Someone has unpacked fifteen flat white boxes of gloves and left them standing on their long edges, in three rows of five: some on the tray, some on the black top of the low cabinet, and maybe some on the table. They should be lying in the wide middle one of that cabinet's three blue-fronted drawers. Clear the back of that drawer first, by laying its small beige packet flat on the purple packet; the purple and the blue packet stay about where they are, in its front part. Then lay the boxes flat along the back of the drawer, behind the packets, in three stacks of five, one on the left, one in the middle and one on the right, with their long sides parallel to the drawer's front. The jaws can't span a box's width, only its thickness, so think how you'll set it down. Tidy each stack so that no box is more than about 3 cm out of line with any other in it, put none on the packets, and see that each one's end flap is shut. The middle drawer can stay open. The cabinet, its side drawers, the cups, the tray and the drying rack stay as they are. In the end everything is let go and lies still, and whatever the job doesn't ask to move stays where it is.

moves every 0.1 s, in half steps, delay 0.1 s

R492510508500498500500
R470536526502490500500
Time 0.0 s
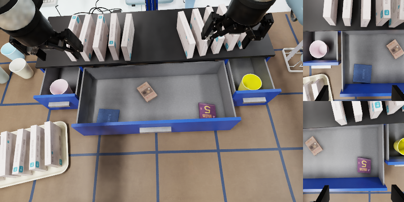C566 R548611342494600504600506498088 L436610338502599517600498501088

R434578553504478498500
R393628577508464498500
R349678591510452498500
R371652573508460498500
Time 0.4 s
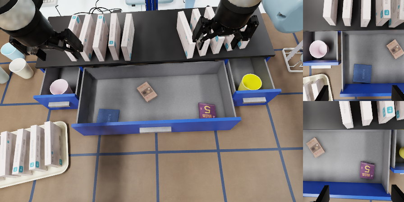C566 R541619347494600505600506505088 L436610338502599517600498501088

R341682569510452498500
R318708556510448498500
R350670539510456498500
R330694526510452498500
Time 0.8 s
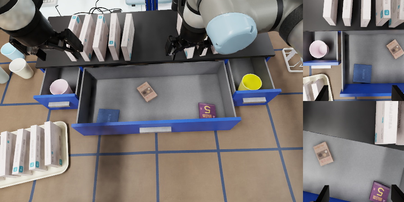C566 R522640356493599508597504525088 L436610338502599517600498501088

R324704508510450498500
R360662501508460498500
R358666489508460498500
R374650481508464498500
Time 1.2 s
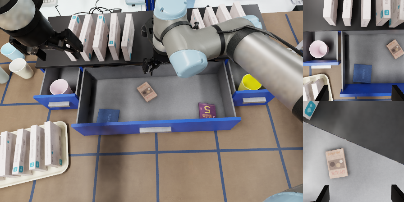C566 R503663359492599511590502543088 L436610338502599517600498501088

R396624479506470498500
R426588483506480500500
R456554488504488500500
R476530492502494500500
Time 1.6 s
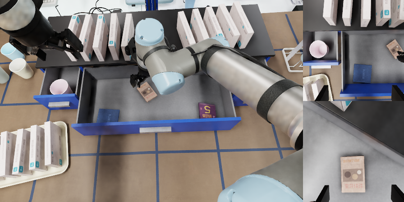C566 R490678357491599512584500554088 L436610338502599517600498501088

R488514496
R494508498
R498504500
hold
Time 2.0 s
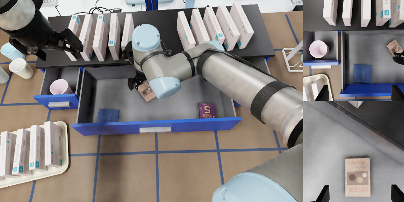C566 R488680356491599513583500556088 L436610338502599517600498501088

hold
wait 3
R500510500500500500489 L496508496
R500522500500500500489 L490516490
R500534500500500500489 L486522486
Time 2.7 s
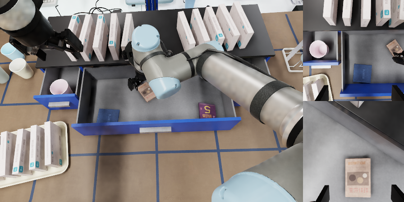C566 R488681356491599513583500556088 L436610338502599517600498501088

R500542500 L482526482
R500548500 L480528480
R500548500 L480530480
R500550500 L478530480
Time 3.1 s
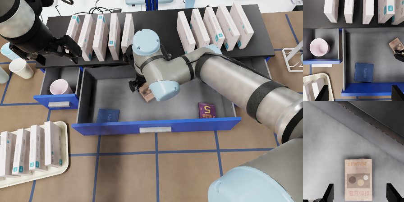C566 R488685356491599513583500556077 L434613336502599517600498501088

R500550500 L478532480
R500540500 L482524484
R500540500 L484524484498498500500
R500540500 L484524482
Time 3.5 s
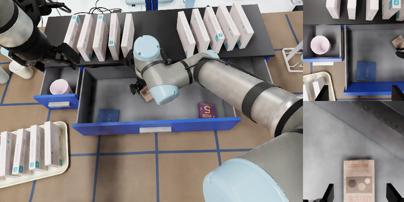C566 R488691356491599513583500556077 L432617334502599517600498501088

R500544500 L482526482
R500546502 L480528480498496500500
R500544502 L482528482
R500532500500502500463 L482528482
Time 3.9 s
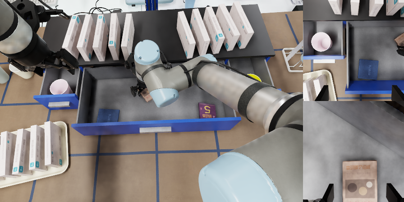C566 R488696356491599513583500556077 L430620331501599516600498502088

R500518500500502500463 L482528482498496500500
R500508500500502500463 L482528482498496500460
L482528482498496500460
R500498500500500500474 L480528480498496500460
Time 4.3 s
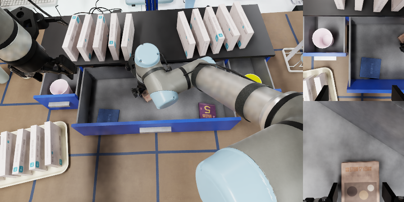C566 R488699356491599513583500556061 L428623329501599515600498503088

R500498500500500500484 L480528480
R500496500500500500484 L480528480498496500469
R500496500500500500484 L480528480498496500485
R502484500 L480528482
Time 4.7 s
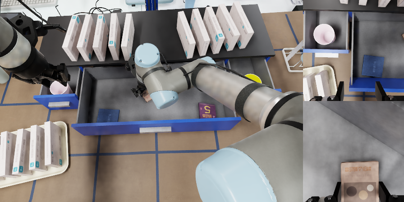C566 R488699356491599513583500556056 L425627327501599514600498505048

R502472500 L480528482496496500500
R502460500 L480528482
R502452500 L482528482
R512456496 L480528480498496500500
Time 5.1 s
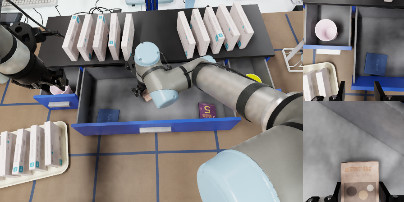C566 R488697356492599512583500556056 L423630325501599513600498506044

R522460494500504500490 L480530480
R528466492 L480528480498496500500
R536476486500510500490 L480528480
R540484486500514500490 L480528480498496500500
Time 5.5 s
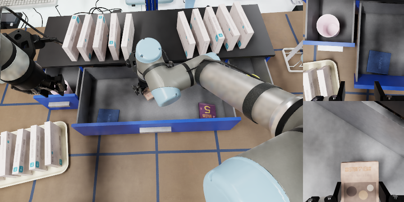C566 R490692355492599513584500555056 L421634323501599512600498508044

R544488484500518500490 L480528480
R546490484502520500490 L480528482496496500500
R546492484502520500490 L480528482
R544492484502520500490 L482528482
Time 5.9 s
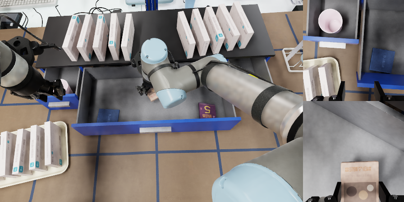C566 R495691353493599513587500549056 L419637320501599511600498509044

R544494484500520500490 L482528482
R546494484500520500490 L482528480498496502500
R546494484500522500490 L480528480
R548494484500522500490 L480530480
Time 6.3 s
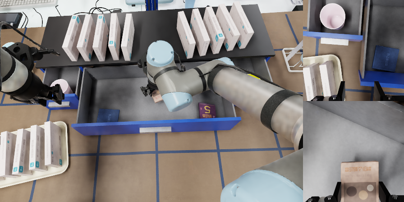C566 R500691351494599514591500542056 L417640318500600510599499510044

R548492482502522500490 L480530480498496500500
R546492484502522500490 L480528482
R546492484502522502490 L480528482496496500500
R546494484500522502490 L480528482
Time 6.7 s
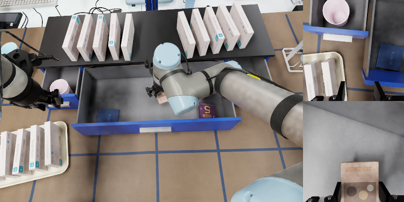C566 R506690349495599514594500533056 L414644316500600509599499512044

R546494482500520502490 L480528482
R546494482500520500490 L480528480498496500500
R546494482500520500490 L480530480
R544494484502520500490 L482528480498496500500
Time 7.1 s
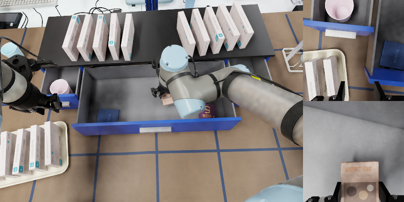C566 R511690346496599514597500525056 L412647314500600507599499513044

R546494484502522500490 L482528480
R546494484502522500490 L482528482498496500500
R546494484500522500490 L480528482
R546494482500522500490 L480530482496496500500
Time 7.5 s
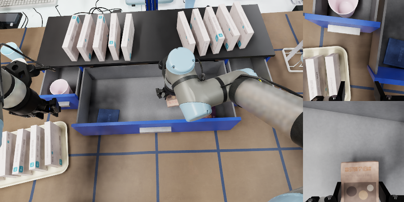C566 R517689344498599515599500516056 L410651311500600507599499515044

R546494482500522500490 L480530480
R546494482500520500490 L480528480
R546494484500520500490 L480528480
R546494484502520500490 L480528480498496500500
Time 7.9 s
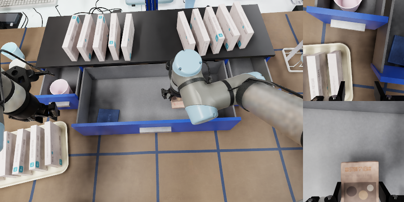C566 R522689342499599515600500507056 L408655309500600505599499516044

R546494484502522500490 L480528480
R546494484502522500490 L480530480
R548494482500522500490 L480530480498496500500
R546494484500522500490 L480528482
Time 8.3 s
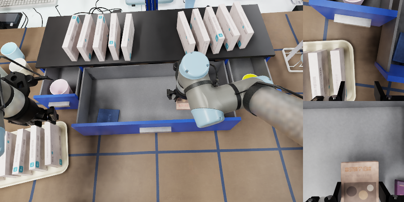C566 R527689340500599515600500499056 L405658307500600504599499517044

R546494482500522500490 L480528482496496500500
R546494482500522500490 L480528482
R546494482500522500490 L480528482
R546494482502520500490 L480530480496496500500
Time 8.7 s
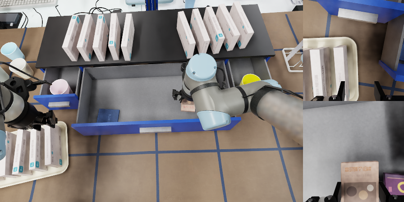C566 R533688338502599515599500489056 L403661305500600503598499518044

R548494484502520500490 L480530480
R546494484502520500490 L482530480
R544494484500520500490 L482528482
R542494484500520500490 L482528482498496500500
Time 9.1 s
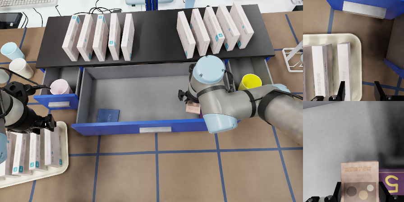C566 R538688335503599515598500481056 L401665302500600502598500520044

R540496486500518500490 L484524484
R536496486500516500490 L484522484
R534496486500516500490 L486520486
R530496488500514500490 L486518488
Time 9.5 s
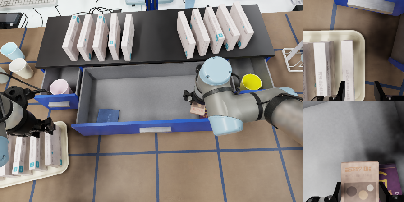C566 R543687334504599515596500474056 L399668300500600501598500521044

R528496490500512500490 L488516488498498500500
R524496490500512500490 L488516490
R522498492500510500490 L490514490
R520498492500510500490 L492514492
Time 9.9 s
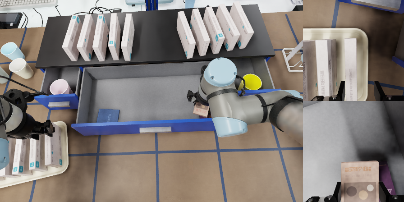C566 R546687332505599514595500468056 L398670299500600501598500522044

R516498494502508500490 L492510494
R516498494 L494510494
R514496496 L494508494
R514496496 L494508494
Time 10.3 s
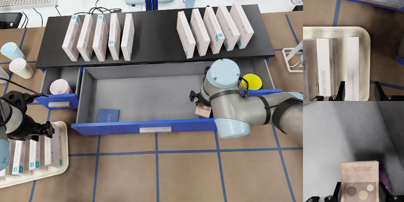C566 R548687331506599514594500465056 L397671298500600500598500522044

R512496496 L494508494
R512496496 L494508496
R510498496500502500490 L494506496
R510498498 L494506496
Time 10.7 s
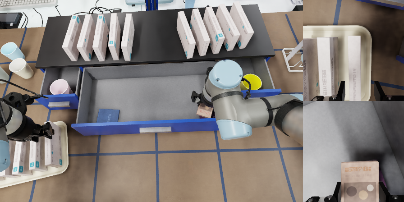C566 R550687331506599514593500464056 L396672298500600500598500522044

R508498498 L496506496
R508498498 L496506496
R508498496 L496506496
R508498496 L496506496
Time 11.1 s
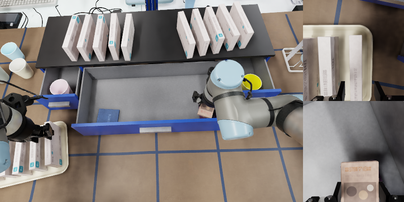C566 R551687331506599514593500464056 L396673297500600500598500522044

R508498496 L496504496
R508498496 L496504496
R508498498500502500490 L496504496
R508498498 L496504496500498500500
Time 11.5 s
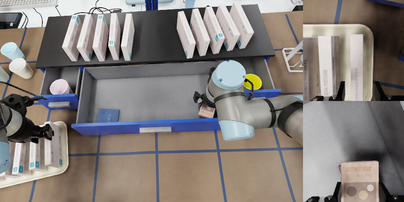C566 R552687330506599514593500464056 L396674297500600500598500522044

R508498498 L496504498
R506498498 L496504498
R504498498
hold
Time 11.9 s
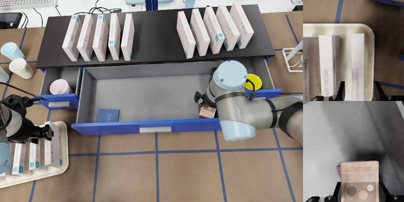C566 R553687330506599514593500463056 L395674297500600500597500522044

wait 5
R500512498 L500510500
R500522498 L500522500
R500534496 L500534498
R500542496 L500542498
R500546494 L500546498500502500500
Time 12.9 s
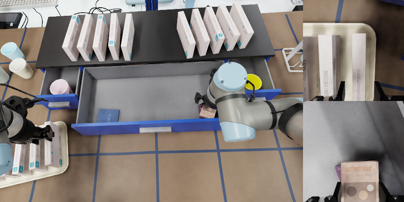C566 R553689329506599514593500463056 L395676296500600500597500523044

R502548494 L500548498
R502538496 L500538498
R500528496 L500538498
R500516498 L500538498
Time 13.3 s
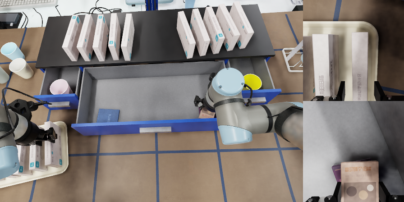C566 R553694329506599514593500463056 L395682296500600500597500522044

R500510500 L500530500
R500506500500500500516 L500520500500502500465
R500504500500500500516 L500508500500502500465
R500502500500500500516 L500502500500502500465
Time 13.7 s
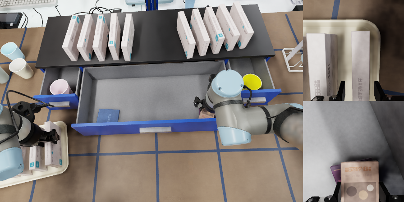C566 R553695328506599514593500463056 L395686296500600500598500522044

R500502500500500500516 L500496500
R500500500500500500515 L500496500500500500478
L500494500500500500489
L500494500500500500490
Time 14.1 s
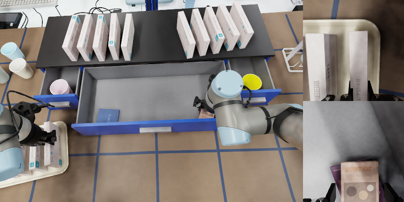C566 R553695328506599514593500463072 L395686296500600500598500522020

L500494502500500500490
L498482502500500500490
L498470502
L500460502
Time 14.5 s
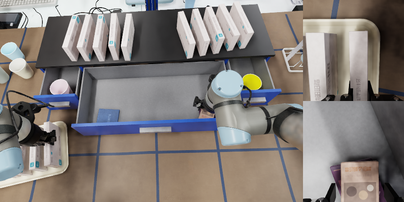C566 R553695328506599514593500463072 L395685296500600500598500522020

L500454502
L500450502
L500450502
R500450500 L500412502
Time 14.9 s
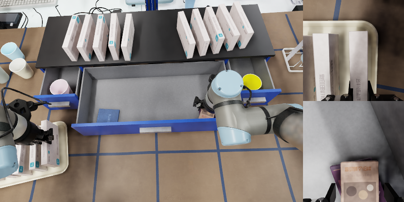C566 R553695328506599514593500463072 L395680296501600500598500522020

R500402500 L500374500
R500356502504496500471 L532364528
R500324502506494498471 L565364555
R500358502506494498471 L562398551
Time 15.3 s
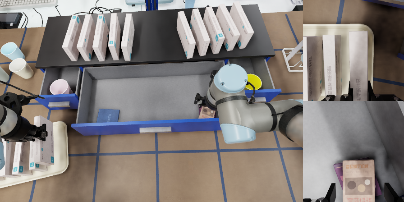C566 R553686328506599514593500463072 L396668297500600500598500522020

R468374526508492498490 L583406569502486494490
R434390553508490498481 L597412579504470488490
R405396579510488496500 L613406595506456482490
R385394597512486496500 L625400605508446478490
